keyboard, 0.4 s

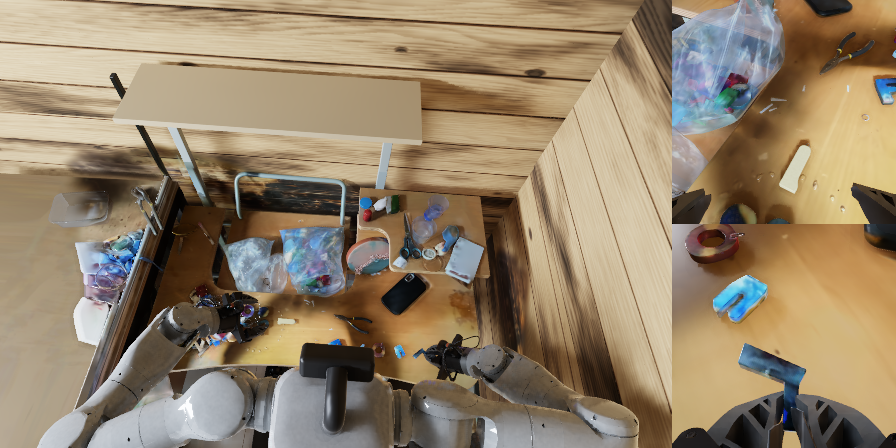R 304 1268 309, -52 78 33, 53 -1 85, 8. L -212 1164 399, 66 67 34, 43 3 -90, 78. Camera 1283, 1 85 52, 100 -1 0

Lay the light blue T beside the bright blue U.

R> f2 x6
